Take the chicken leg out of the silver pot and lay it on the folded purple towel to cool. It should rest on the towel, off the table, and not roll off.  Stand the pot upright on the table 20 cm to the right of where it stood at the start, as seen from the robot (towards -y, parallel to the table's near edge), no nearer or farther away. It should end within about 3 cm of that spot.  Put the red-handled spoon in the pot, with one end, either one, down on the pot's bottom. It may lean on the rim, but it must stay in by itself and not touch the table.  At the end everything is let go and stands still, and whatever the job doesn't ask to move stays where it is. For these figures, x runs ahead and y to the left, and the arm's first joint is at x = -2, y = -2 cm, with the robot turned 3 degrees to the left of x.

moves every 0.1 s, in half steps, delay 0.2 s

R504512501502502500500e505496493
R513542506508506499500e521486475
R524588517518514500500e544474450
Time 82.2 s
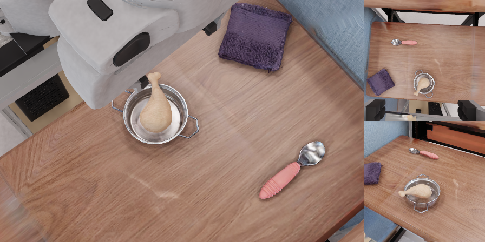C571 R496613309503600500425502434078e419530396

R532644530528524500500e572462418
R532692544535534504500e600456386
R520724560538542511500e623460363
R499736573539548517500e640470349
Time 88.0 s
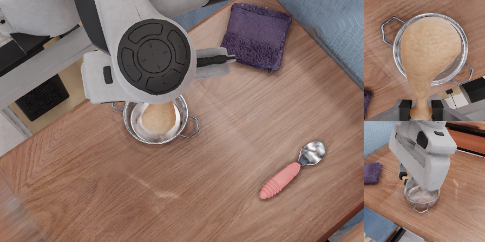C571 R488675331495593535401500484021e454526358

R498492502
R502496502
hold
hold
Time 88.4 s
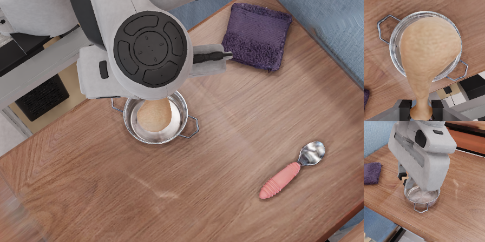C571 R487674332495594534401500485021e452525360

R502504502
R502504502
hold
hold
hold
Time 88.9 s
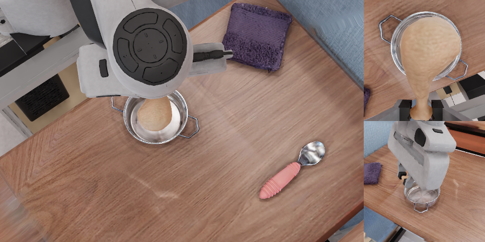C571 R487673332495594534401500485021e452525360

hold
hold
hold
hold
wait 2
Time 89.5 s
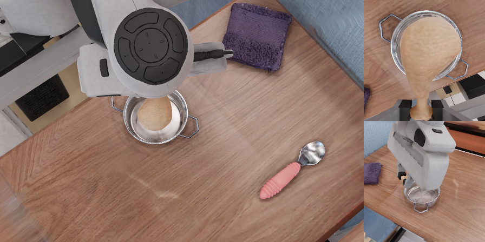C571 R487674332494594534401500485021e452525360

R503500496
R503500496
R503500496
R503500496
hold
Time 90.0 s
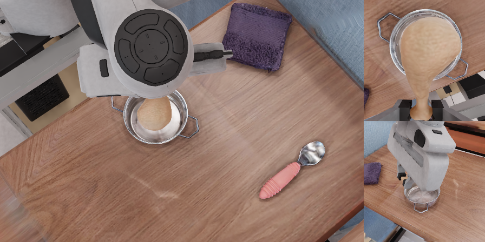C571 R487674332494594535401500485021e452525360

hold
hold
hold
hold
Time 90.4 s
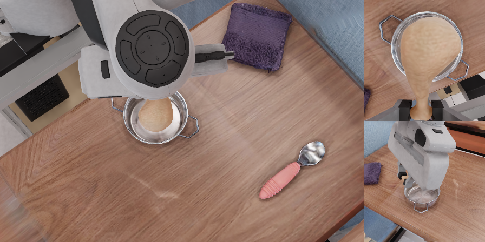C571 R487674332494594535401500484021e453525360

hold
R511502511498484498490
R523502519496468497490
R536504528493452495490
R543506533493444493490
R543506533493440493490
R540508531493440493490
R540508529493440493490
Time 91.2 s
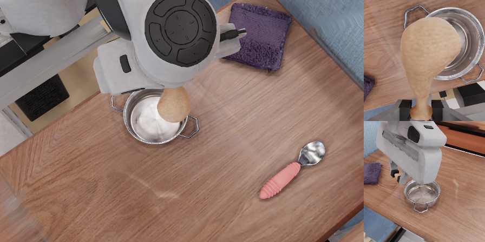C571 R493674337489595530409502459021e455525361

R540508529493440491490
R540508529493440491490
R542508531493440491490
R542508531493440493490
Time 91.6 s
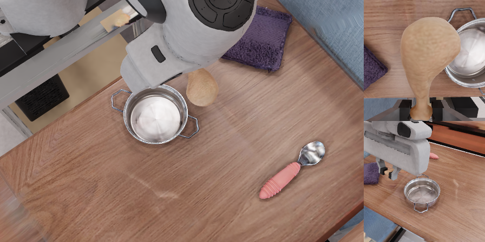C571 R499675341485596524421503438021e458526362

R542508531493440493490
R542508531493440493490
R542508531493440491490
R542508531493440491490
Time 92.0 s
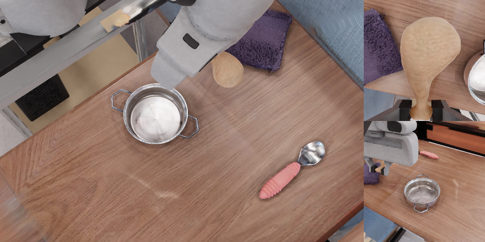C571 R505676346483597516442503419021e461526363

R542508531495440493490
R542510531495440493490
R542510529495440493490
R538516527495442493490
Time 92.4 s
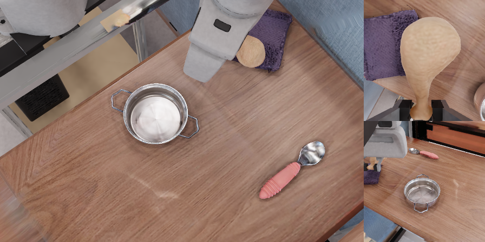C571 R511676351483598507470501405021e464527363

R533520524495444493490
R525528519497460494490
R518530512499476496490
R513530506500490498490
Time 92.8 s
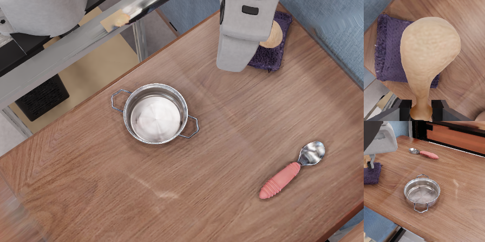C571 R516678354484599500493499400021e468529362

R511528505
R511524505
R511522505
R509516505
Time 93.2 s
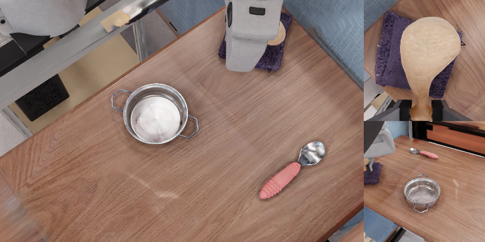C571 R517682355484599500497500400021e473531360

R506514503
R504512501
R504508501
R504504501
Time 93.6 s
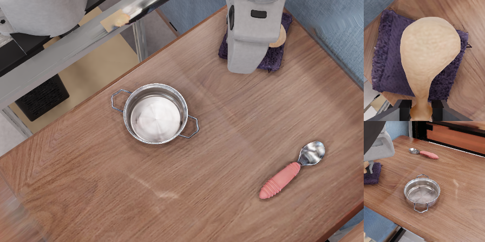C571 R517684355484599500497500400021e475532359

R504502501
R504500501
hold
hold
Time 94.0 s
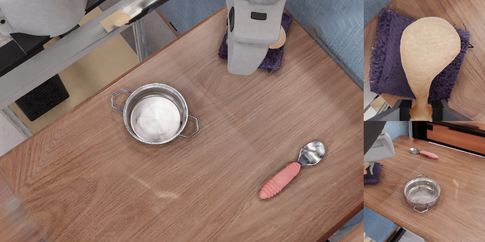C571 R517685355484599500497500400021e476533358

R500500502500498498522
R500500502500500498522
R498500500500500500522
hold
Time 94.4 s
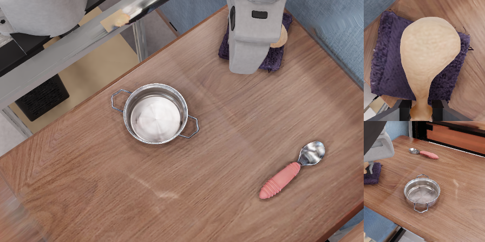C571 R518685355486599500498499400039e476533358

hold
hold
hold
hold
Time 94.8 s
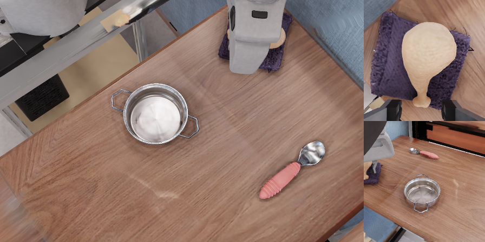C571 R518685355485599500498499400042e475532359

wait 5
R500472498
R500446498
R484438474502502500500
R467434448502502502500
R453440434502502502500
R444456423504502501494
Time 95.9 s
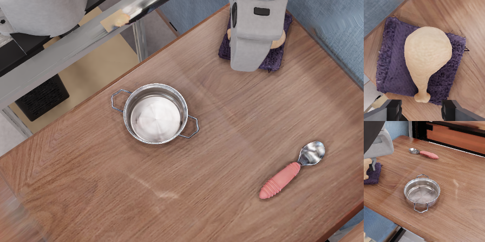C571 R517680352485599501496500400042e470530360

R442470423504502501494
R439480421
R439488419504502501500
R441490417504502503500
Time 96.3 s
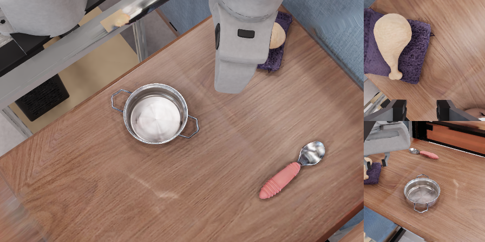C571 R510676342485599502494502400036e464528360

R443490417504502503500
R443488417504502503495
R444488414504500501495
R446488414504500501500
